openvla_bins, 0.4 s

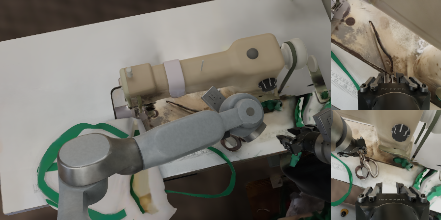R 309 62 1070, -24 -8 97, 87 -47 17, 33. L 140 32 1205, -9 6 99, 72 -69 11, 29. Camera 1162, 0 -34 -94

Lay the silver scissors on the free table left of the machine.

128 128 128 128 128 128 86 128 128 128 129 128 128 0
